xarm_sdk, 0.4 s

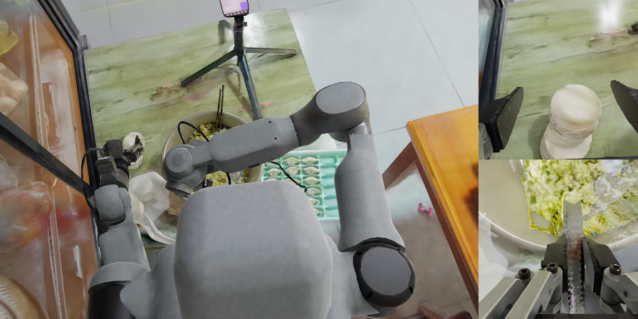R 303 109 165, 5 -2 -100, -33 -94 0, 18. L 500 333 133, 82 4 -57, 5 -100 0, 77. Camera -22 11 1300, 34 -2 -94, -9 -100 -1
right.set_servo_cartesian([303.3, 108.5, 165.0, 180.0, -3.2, -19.1])
right.set_gripper_position(153)
left.set_servo_cartesian([499.8, 333.3, 132.9, 179.8, -55.1, 2.9])
left.set_gripper_position(651)

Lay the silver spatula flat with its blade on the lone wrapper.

right.set_servo_cartesian([308.9, 90.5, 175.4, 180.4, -6.1, -14.6])
right.set_gripper_position(98)
left.set_servo_cartesian([499.9, 333.1, 132.9, 179.8, -55.1, 2.9])
left.set_gripper_position(653)
